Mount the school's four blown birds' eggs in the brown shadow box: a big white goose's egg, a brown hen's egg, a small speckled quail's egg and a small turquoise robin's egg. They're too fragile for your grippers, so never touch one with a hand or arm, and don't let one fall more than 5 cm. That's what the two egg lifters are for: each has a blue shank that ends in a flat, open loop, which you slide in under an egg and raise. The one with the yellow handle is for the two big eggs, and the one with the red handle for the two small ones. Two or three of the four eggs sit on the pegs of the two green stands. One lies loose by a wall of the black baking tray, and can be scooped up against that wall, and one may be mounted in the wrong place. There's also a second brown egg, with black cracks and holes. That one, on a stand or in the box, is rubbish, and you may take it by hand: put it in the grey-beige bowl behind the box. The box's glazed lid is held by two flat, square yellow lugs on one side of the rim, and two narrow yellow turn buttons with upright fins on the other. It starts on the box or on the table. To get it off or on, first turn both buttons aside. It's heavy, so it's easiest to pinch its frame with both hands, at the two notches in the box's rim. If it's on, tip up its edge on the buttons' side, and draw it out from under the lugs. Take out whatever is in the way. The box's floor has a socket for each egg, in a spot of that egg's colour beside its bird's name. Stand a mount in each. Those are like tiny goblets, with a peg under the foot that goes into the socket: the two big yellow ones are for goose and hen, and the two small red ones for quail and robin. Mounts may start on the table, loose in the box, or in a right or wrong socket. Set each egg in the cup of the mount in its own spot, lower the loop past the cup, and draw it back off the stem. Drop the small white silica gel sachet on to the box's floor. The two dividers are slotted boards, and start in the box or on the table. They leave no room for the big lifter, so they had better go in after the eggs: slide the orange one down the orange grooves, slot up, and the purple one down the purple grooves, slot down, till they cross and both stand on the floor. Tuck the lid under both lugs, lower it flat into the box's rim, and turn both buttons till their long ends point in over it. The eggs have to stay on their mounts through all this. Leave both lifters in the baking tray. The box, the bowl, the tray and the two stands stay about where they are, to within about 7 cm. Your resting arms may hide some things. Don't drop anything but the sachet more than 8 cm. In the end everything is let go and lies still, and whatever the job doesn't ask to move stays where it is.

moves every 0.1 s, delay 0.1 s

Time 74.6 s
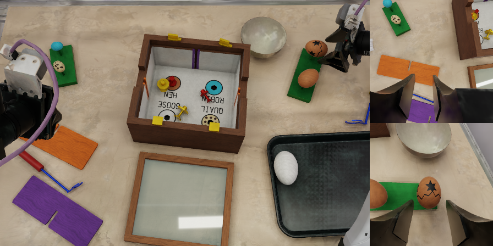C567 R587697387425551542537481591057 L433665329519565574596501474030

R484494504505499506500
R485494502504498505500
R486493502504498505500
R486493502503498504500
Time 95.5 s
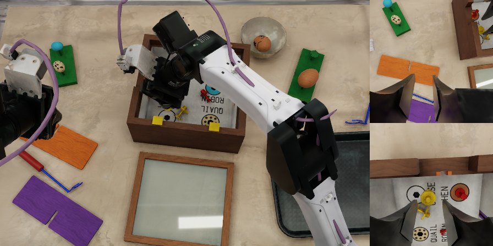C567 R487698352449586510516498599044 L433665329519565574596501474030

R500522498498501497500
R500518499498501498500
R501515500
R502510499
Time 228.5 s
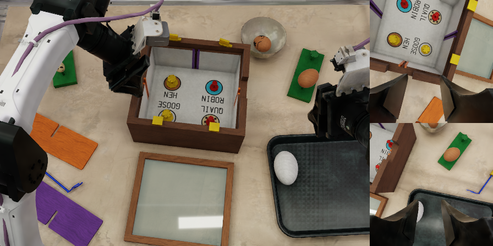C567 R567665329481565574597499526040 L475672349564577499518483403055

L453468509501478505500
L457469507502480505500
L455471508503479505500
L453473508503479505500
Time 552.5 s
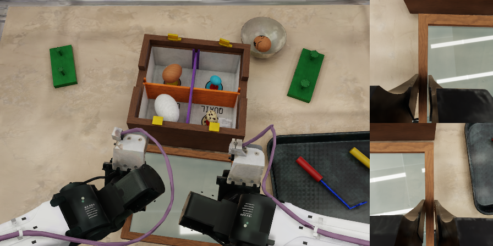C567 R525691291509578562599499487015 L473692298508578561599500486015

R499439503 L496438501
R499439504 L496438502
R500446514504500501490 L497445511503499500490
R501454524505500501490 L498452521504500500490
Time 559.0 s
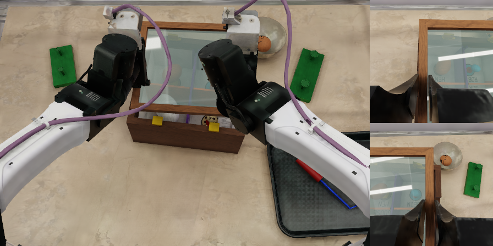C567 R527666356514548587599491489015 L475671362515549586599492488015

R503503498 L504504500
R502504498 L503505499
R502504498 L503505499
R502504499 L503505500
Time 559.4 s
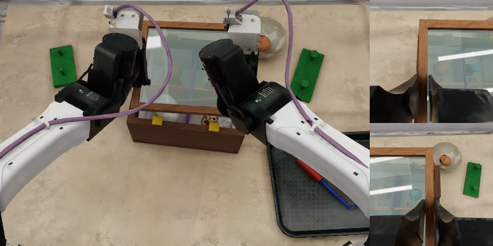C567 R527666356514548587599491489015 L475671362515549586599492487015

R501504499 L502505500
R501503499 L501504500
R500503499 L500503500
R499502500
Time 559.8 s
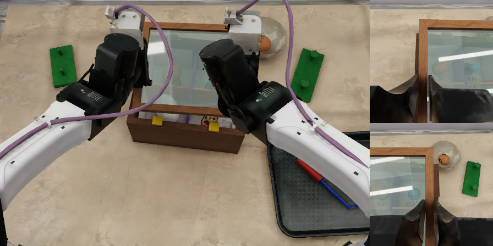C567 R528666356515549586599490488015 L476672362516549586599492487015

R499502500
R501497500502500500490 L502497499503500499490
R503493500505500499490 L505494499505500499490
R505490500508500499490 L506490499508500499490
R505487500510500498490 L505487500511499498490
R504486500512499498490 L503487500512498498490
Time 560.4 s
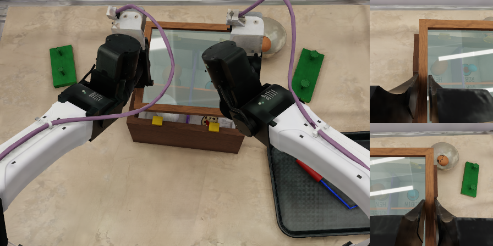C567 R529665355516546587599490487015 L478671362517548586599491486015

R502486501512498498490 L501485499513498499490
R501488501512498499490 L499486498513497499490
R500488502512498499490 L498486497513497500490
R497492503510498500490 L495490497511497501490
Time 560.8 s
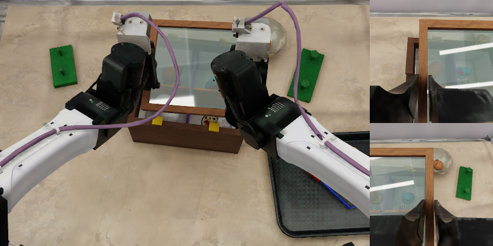C567 R533664354517539590598488486015 L481671362518541589598489485015

R495496503507498501490 L493492498509497501490
R494498503506499501490 L491494498507498502490
R494500503505499501490 L492496498506498502490
R494502502504499501490 L492499498505498502490
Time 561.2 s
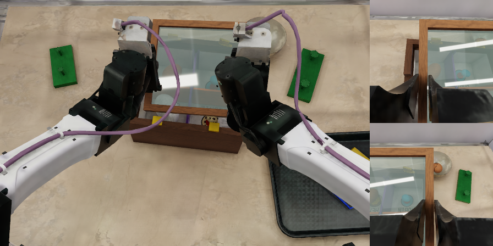C567 R533665354517535592598488487015 L481672362518537591598489485015

R494504502504499501490 L493501498504498502490
R495503502503499501490 L493500498504499502490
R495502502503499501490 L494499498504499502490
R495501502 L494499497503499502490
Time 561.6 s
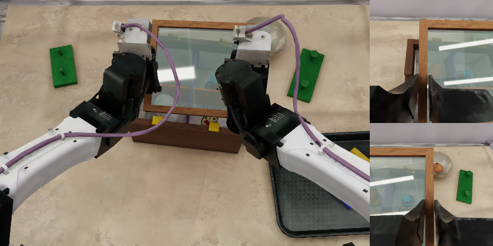C567 R533665354516534593599489487015 L481672362518535592598489485015

R495500502 L494498497503499502490
R495501502 L494498497503499502490
R495501502 L495499497503499502490
R495500502 L495498497502499502490
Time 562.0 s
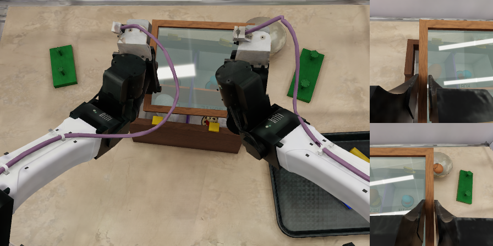C567 R533666354516533593598489487015 L481672362518535592598489485015

R496499503 L495497498502499503490
R496499503 L495497499501499503490
R497500502 L496498499
R498501502 L498501499
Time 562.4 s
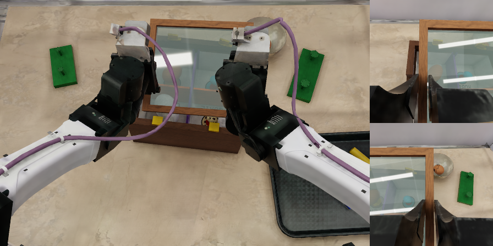C567 R532665355515532594599490487015 L480671362517532593598490486015

R499502501 L499503498
R499503501 L499504498
R500503501 L499504499
R500503500 L499504499
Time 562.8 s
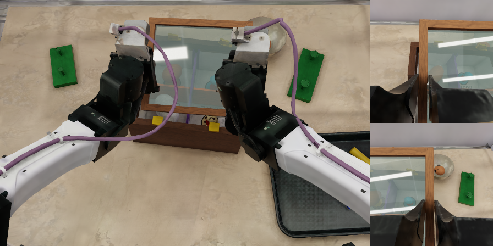C567 R532665355515531594599490487015 L480671362516532594599491487015

R500502500 L500504498
L500504498
L501503498
L501503499
L501503499
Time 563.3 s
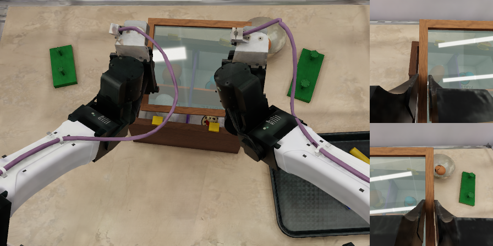C567 R531665355515532594599490488015 L479671362515532593599491487015

L501502499
L501502499
L501502499
hold
L502501499
R499499500 L498501500
R498500500 L495500501500500500490
R497499500 L493500502
R496499501 L492500502
R495498501 L491499502
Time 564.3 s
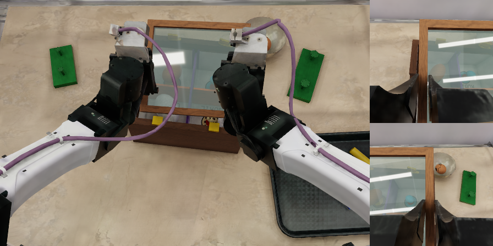C567 R531666355515533593599490488015 L479672362515533593599492487015

R494496502 L491497503
R494494502 L491495503
R497493502 L493494503
R499493501 L495494503
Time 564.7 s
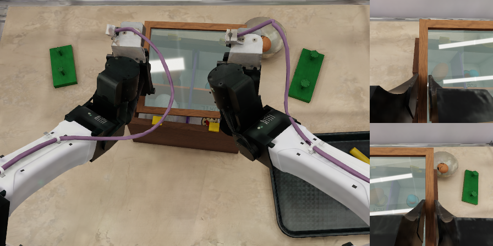C567 R529667355514533593599490489015 L477673362515534593599492488015

R500494501 L496495503
R500494501 L497495503
R501494501 L497495503
R501494501 L497495503
R501495501 L497495502
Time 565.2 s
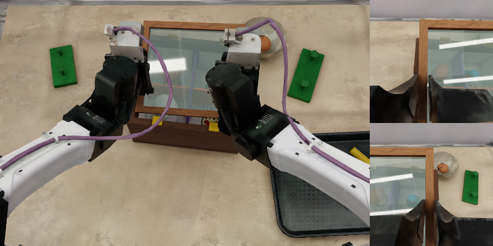C567 R528667355514533593599490488015 L477673362515534593599491487015

R501496501 L498496502
R501497501 L498497502
R500497501 L498497502
R500498501 L498497502
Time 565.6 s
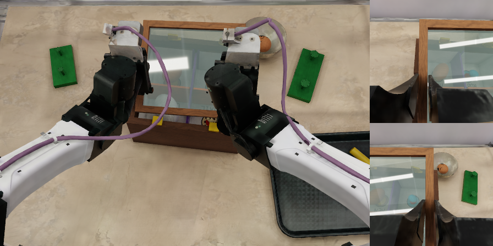C567 R528666355515533593599489488015 L476672362516534593599491487015

R500498501 L498497502
L498497502
L498498502
R503503501500501502490 L502499500501500502490
R506507501500501504490 L505500499500500504490
R507511502500501505490 L505501499500500506490
R508515502501501507490 L506501499501500507490
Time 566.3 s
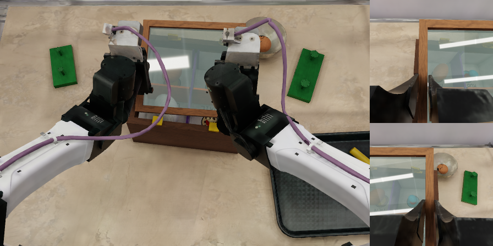C567 R528666355515532593599489488015 L476672362516534593599491486015

R508519501501500508490 L506503499500500508490
R508521500500501508490 L506506499500500508490
R507519499500501507490 L506507499499500506490
R507518499499501506490 L506508500499499505490
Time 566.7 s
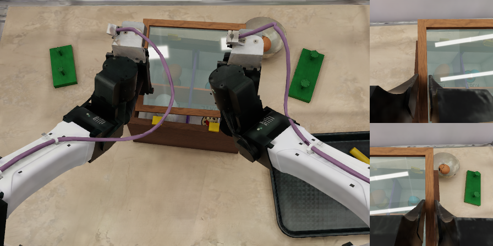C567 R529668356513532594599493488015 L477672362515533593599496485015

R507520498499501506490 L506509500499499505490
R507520498499501506490 L506510500499499504490
R507520498499501506490 L507511500498499504490
R507519498499501505490 L506512500498499503490
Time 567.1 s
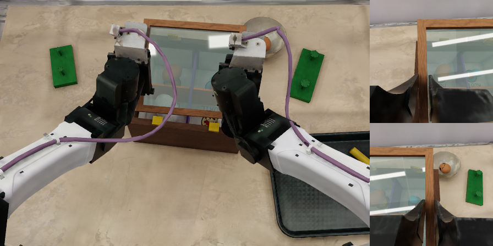C567 R529669356513531594599495488015 L477672362515532594599499485015

R507519498498501504490 L506513500498498502490
R507517498498501504490 L506513500498498502490
R506517498498501503490 L506513500498498502490
R506517498498501503490 L506513500498498501490
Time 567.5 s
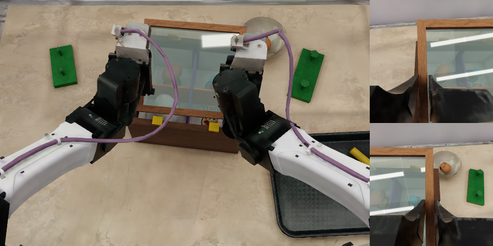C567 R529670356512531594599496488015 L477672362515532594599500484015

R506516498498501503490 L506513500497498501490
R506516498498501503490 L505513500497498501490
R505514498498501503490 L504512500497498501490
R503509499 L502508501
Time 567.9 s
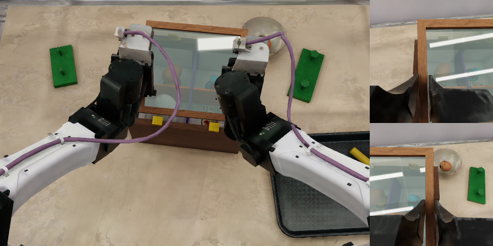C567 R530673355512532594599498488015 L478673362514533593599501484015

R503504499 L501504500
R503504499 L500504500
R502503499 L499503499
R502503499 L499503499
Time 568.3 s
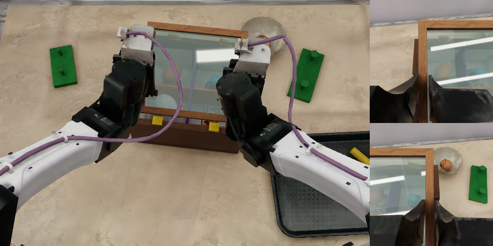C567 R530673355512532594599499488015 L478674362513533593599502485015

R502503498 L499502499
R502503498 L500502499
R502502498 L500502499
R502502499 L500502499
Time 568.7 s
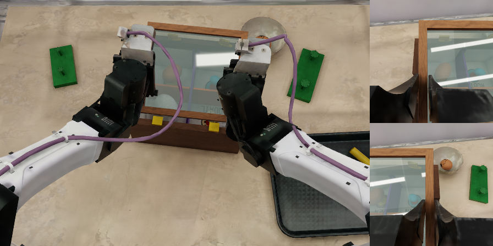C567 R530674355511532594599500488015 L478674362513533593599502486015

R502502499
R502502499
R502502499 L501501499
R502501499
R502501499
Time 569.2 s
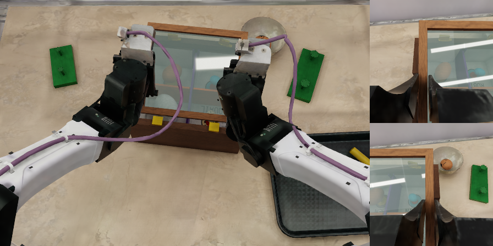C567 R530674355511532594599500488015 L478675362512534593599501486015

R502501499
R500502496 L500502498
R498503494 L500503496
R498503494 L499503496
R498503492 L498503495
R498503489 L498503493
R497502488 L497503491
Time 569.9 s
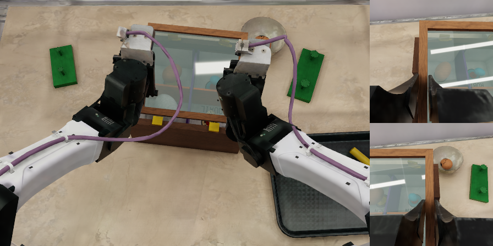C567 R530674355512532594599500488015 L478675362512534593599501487015

R497502486 L496503489
R497501486 L496502488
R497500485 L496501487
R497498488 L496499489
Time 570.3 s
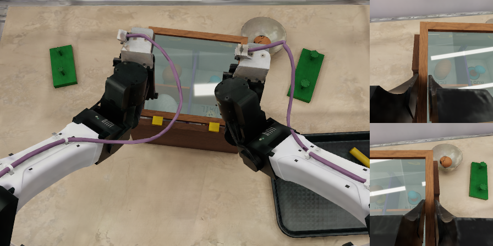C567 R530675353512533594599500487015 L478676360512535593599501487015

R497498490 L496498491
R498497493 L496497494
R498497493 L497497494
R498497493 L497497494
R498497493 L497497494
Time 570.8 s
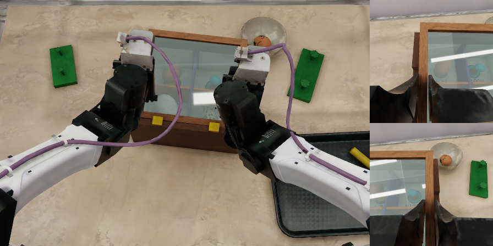C567 R530675352512533594599500487015 L478676360512535593599501487015

R498497493 L497497494
R498497493 L498497496
R499497494 L498497497
R499497494 L498497497
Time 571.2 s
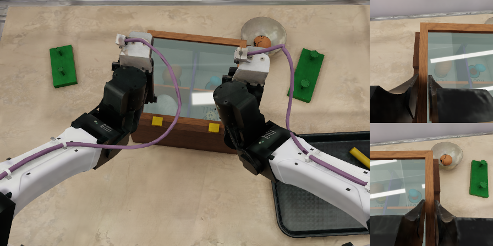C567 R530676352512533594599500487015 L478676359512535593599500487015

R500497495 L498497497
R501497496 L498498498
R500497498 L498498499
R501497499 L498498499
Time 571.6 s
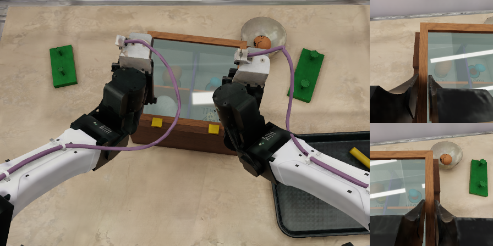C567 R530675351512533594599501487015 L478676358512535593599500487015

R501497499 L499498500
R501498500 L499498500
R501498500 L499498500
R500498500 L499498500
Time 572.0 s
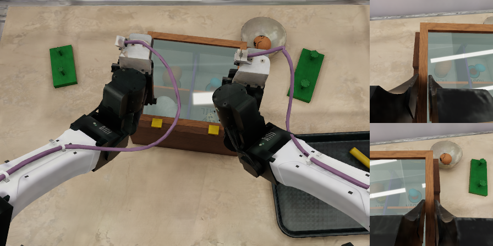C567 R530675351512533593599500487015 L478676358513535593599500486015

R501500500499500500490 L499501501499500500490
R503504500496501500490 L498504501496500500490
R503505501495501500490 L498506501495500500490
R501508501493501501490 L499508502493500501490
R501508503491501501490 L499509503491500501490
R501510504489500502490 L499511504489500501490
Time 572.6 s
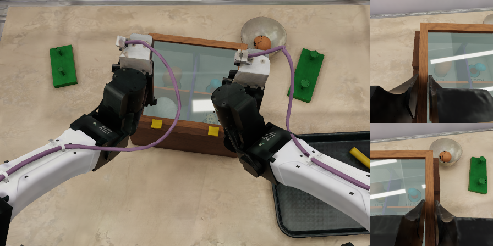C567 R530676350513536592599500486015 L478677357513537592599500486015

R501512506488500501490 L499513505488499501490
R501513508488500502490 L499513507488499501490
R500513509488500502490 L499513508488499501490
R500513509488500502490 L498514508488499501490
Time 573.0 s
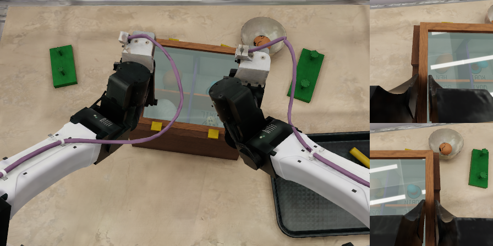C567 R530678349513544589599500486015 L478679357513546588599501485015

R500513509488500502490 L498514508488499501490
R500513509489500502490 L498514508488499501490
R500513509489500502490 L498514507489499501490
R500511509492500501490 L498511507492499500490
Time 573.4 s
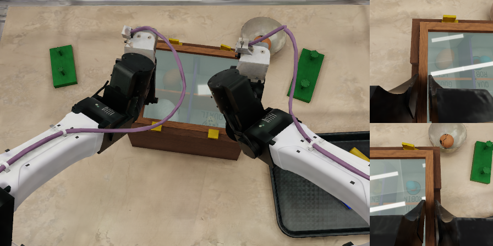C567 R530680349512552584599500486015 L478681357512554583599501485015

R500509508494500501490 L498509507494499500490
R500507508496500501490 L498507507496499500490
R500507508496500501490 L498506507496499500490
R500507508496500501490 L498507507497499500490
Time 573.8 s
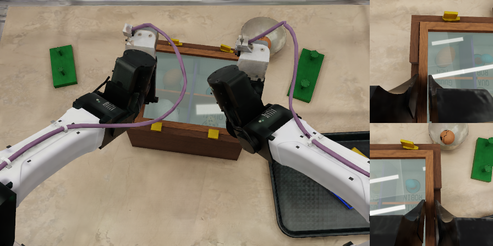C567 R530681349512555583599500486015 L478682357512557582599501485015

R500507508496500501490 L498507507497499500490
R500506508497500501490 L498506507
R500506508497500501490 L498506506
R500506508497500501490 L499504505
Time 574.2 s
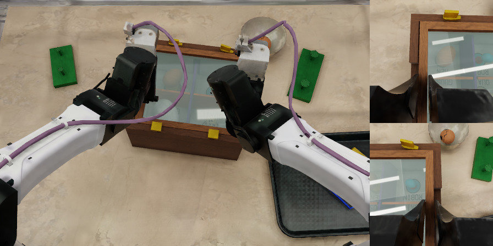C567 R530682349512555582599500486015 L478683357512559580599501485015

R500506508497500500490 L499503505
R501506508497500500490 L499503505
R501505508497500500490 L498503505
R501505508497500500490 L498503504
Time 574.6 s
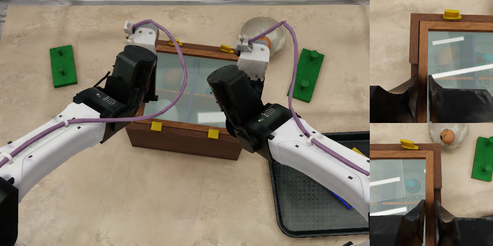C567 R530682349512555582599500486015 L478683357512560579599501485015

R500505508497500500490 L499503504
R500503506497499500490 L500502503
R499501504497499500490 L501500502
R498500503497499500490 L502500501
R499500504497499500518 L502500502501499499518
R498500505497499501518 L501500502501499499518
R498499505498499501516 L502500501501499499517
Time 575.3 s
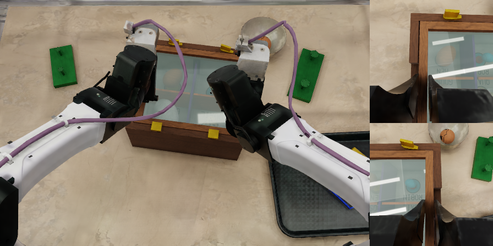C567 R531682349514556582599498485023 L477683358511560579599501486023

R492498507499497503500 L507499499
R491498507499497504500 L509499498
R491498507499497504500 L508499498
R491499506499497504500 L508499498
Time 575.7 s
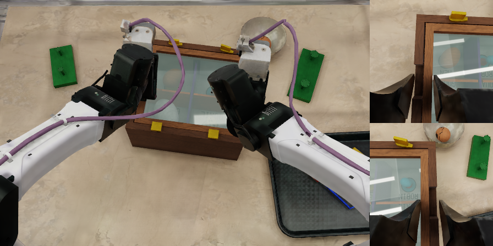C567 R532682349515557581599497484032 L476683358510560580599501487032

R491501505500498503500 L506499499
R491503503500498503500 L505499499
R490505501500497502500 L505499499
R491504501500497503500 L505499499
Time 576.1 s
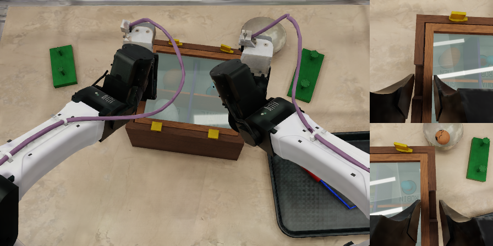C567 R532681350515557581599497484032 L476683359509560580599501487032

R492503500500498502500 L504499499
R494501500 L504499500
R496501500 L503499500
R497501500 L502500500
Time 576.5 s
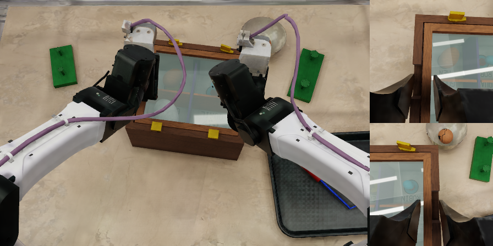C567 R531682351513558581599499485032 L477683358510559580599501487032

R498500499 L502499500
R498500499
R499501498
hold
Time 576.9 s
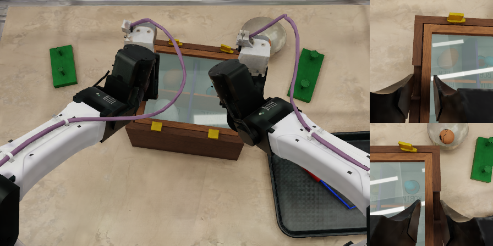C567 R531681351512557581599499485032 L477683359510559580599501487032

hold
hold
hold
hold
